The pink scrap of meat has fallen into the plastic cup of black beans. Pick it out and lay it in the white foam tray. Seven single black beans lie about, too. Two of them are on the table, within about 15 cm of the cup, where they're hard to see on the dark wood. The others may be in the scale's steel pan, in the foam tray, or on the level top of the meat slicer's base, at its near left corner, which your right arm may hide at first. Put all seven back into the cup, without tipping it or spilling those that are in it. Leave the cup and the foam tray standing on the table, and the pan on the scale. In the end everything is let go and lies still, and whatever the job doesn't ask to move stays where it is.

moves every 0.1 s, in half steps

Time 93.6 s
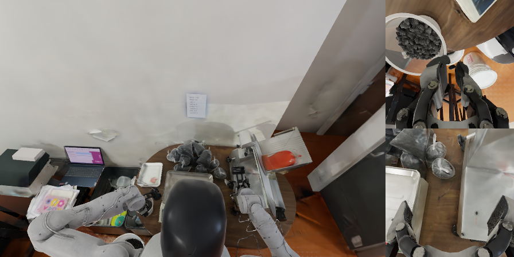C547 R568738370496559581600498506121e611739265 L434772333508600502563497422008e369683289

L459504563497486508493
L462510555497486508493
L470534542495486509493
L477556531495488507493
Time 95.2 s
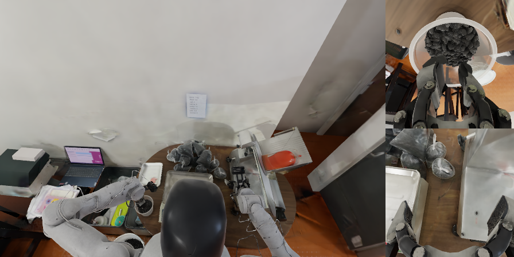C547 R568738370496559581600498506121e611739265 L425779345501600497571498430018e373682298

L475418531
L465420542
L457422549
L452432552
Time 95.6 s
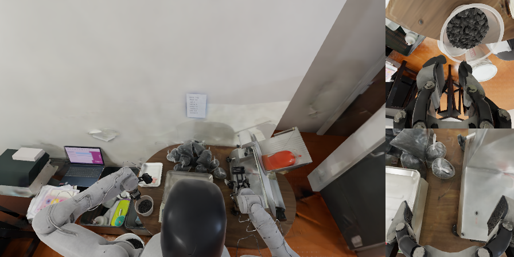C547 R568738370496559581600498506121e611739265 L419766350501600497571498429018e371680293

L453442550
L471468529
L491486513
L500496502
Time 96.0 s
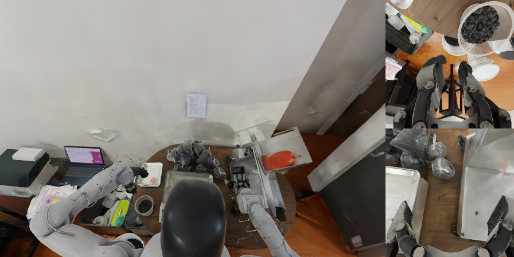C547 R568738370496559581600498506121e611739265 L413759357501600499571498430018e371679293

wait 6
L499506506502500500500e500502500
L498520518506502495500e498508500
L496542533511504493500e498518500
L490562539515506490500e498526500
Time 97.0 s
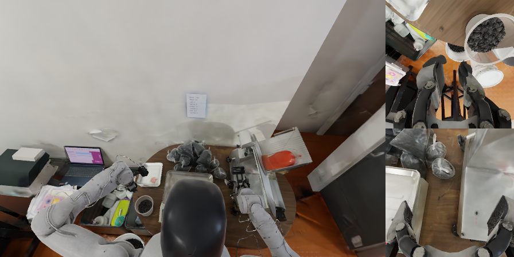C547 R568738370496559581600498506121e611739265 L413764363505600506569501428018e370681293

L486578538515508486500e496532498
L480588533514508484500e496536496
L476594521512508485500e495536494
L474594505511510487500e497536490
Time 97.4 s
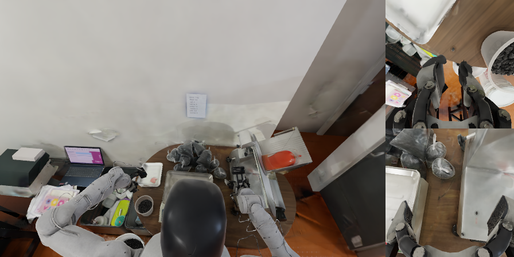C547 R568738370496559581600498506121e611739265 L410777370516597516565502424018e370687292

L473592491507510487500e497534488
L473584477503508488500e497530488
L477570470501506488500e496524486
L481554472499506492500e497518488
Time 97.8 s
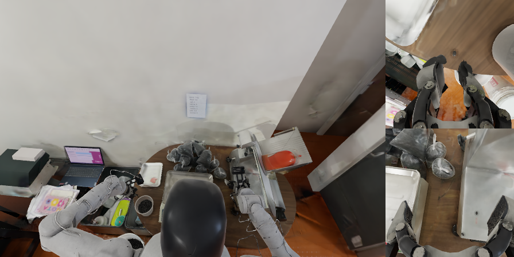C547 R568738370496559581600498506121e611739265 L406794367527594519559500419018e369693290

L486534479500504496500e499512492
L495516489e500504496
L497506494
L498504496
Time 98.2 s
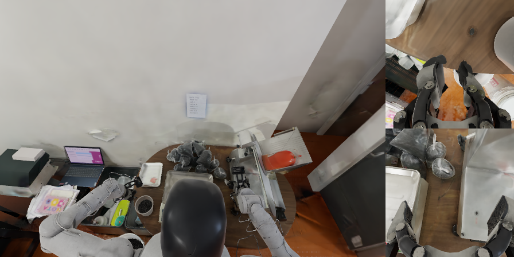C547 R568738370496559581600498506121e611739265 L405797365529594519558499418018e369694289

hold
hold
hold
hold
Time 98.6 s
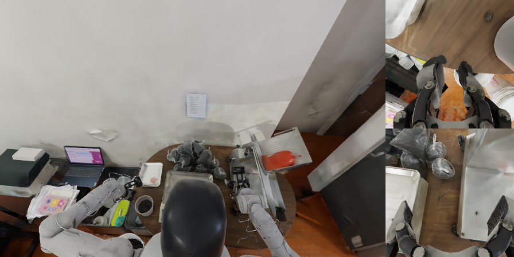C547 R568738370496559581600498506121e611739265 L404797365529594519558499418018e369694289

hold
L502486500498510500500
L504472502498518498500
L507472507502528498500
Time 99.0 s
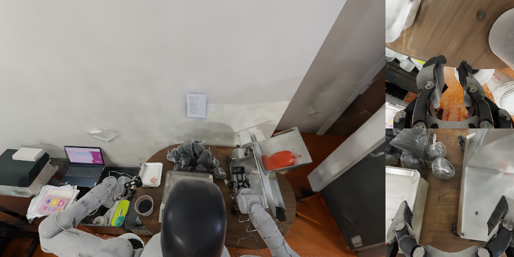C547 R568738370496559581600498506121e611739265 L405794364531594515549497413018e369694290

L507480509502534500500
L511484507500536500500
L513484511500538498500
L513486511500538498500
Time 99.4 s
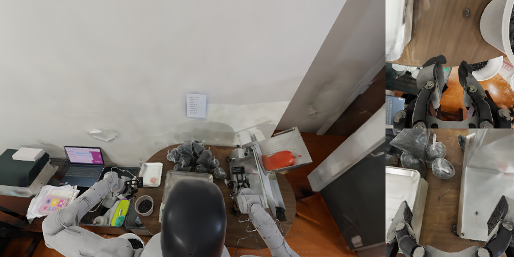C547 R568738370496559581600498506121e611739265 L406791365534594505524497403018e371693294

L513488511500538498500
L517488510500538498500
L515490508500538498500
L507488509500540500500
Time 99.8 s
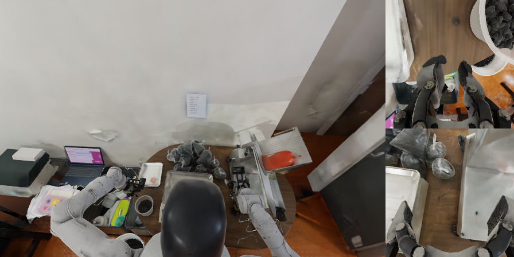C547 R568738370496559581600498506121e611739265 L410789366537593495496496400018e375689302

L507490509500538502500
L511494509500538502500
L515494506500538498500
L515496508498536498500e542478550
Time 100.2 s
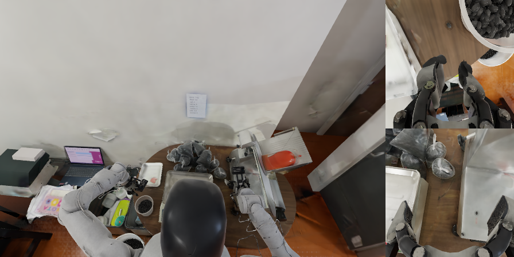C547 R568738370496559581600498506121e611739265 L412788367535592485468496405018e381686311

L515496508498536500500e548472553
L509496509500540502500
L511496507500540500500
L513498507500538500500
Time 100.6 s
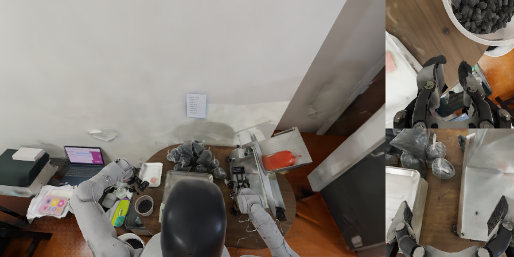C547 R568738370496559581600498506121e611739265 L414788368530592476446496416018e389683319

L515498508500538500500
L513500509500538500500e550494537
L515500506500538500500e550496535
L511500507498538500500
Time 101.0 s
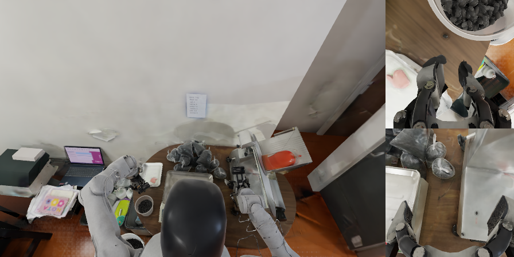C547 R568738370496559581600498506121e611739265 L417787369523592468423497437018e399682326

L513500509498538500500
L515504506500538500500
L517504504500540500500
L514502502498540500500
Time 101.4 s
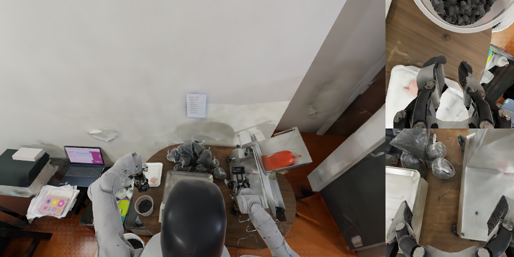C547 R568738370496559581600498506121e611739265 L420787371513592463408497461018e406683330

L517502504498538498500
L515504504498538498500
L515504504498538500500
L510504501500522500500
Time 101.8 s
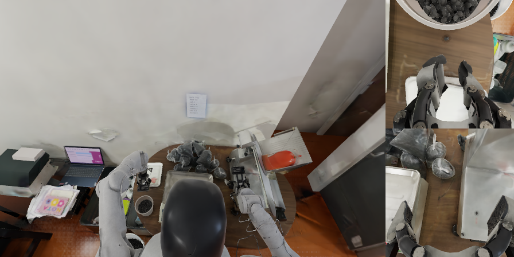C547 R568738370496559581600498506121e611739265 L422787372504591460401498486018e413684333

L512504503500512500500
L512502503500510500500
L517502504500512500500
L517502504498512498500e529500509
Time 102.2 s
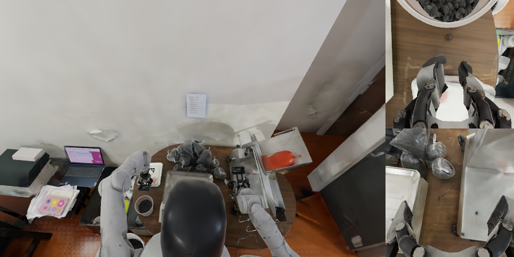C547 R568738370496559581600498506121e611739265 L424787373501592460400498494018e415685334

L512502503498508498500e525500507
L500504500
hold
hold
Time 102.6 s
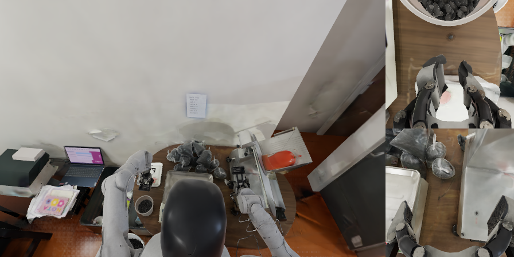C547 R568738370496559581600498506121e611739265 L425787373500591459400498496018e418685334

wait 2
L502526482
L504550463
L502540466
L500540468
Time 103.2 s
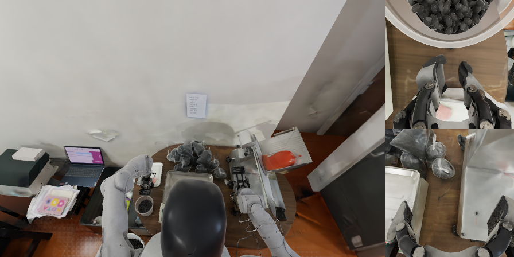C547 R568738370496559581600498506121e611739265 L426794369500591460400498497018e417686334

L500552468
L501540470
L502530478
L502530484
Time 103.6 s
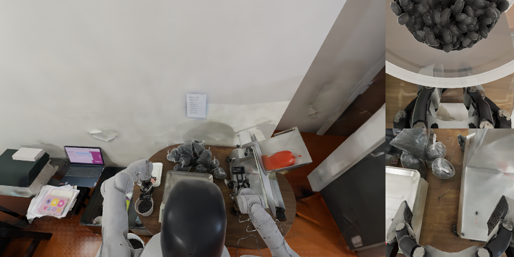C547 R568738370496559581600498506121e611739265 L425802364500591460400498497018e416689334

L502526484
L501516490
L502506498500500500481
L502502500500500500481
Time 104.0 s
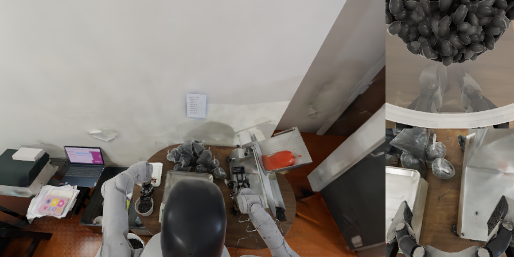C547 R568738370496559581600498506121e611739265 L425804363500591459400498496009e416690334

L502502498500500500491
L502502498500500500493
L502502500500500500493
L502502500500500500493
L501484506
L499466512
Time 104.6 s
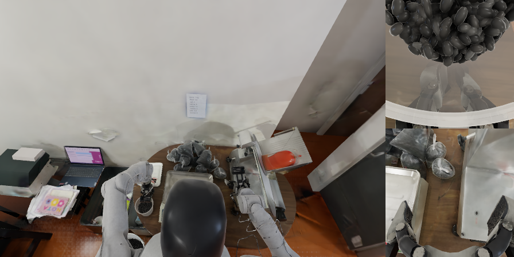C547 R568738370496559581600498506121e611739265 L426803363500591459400498496008e416689334

L499438526
L498422536
L497448527
L496480515
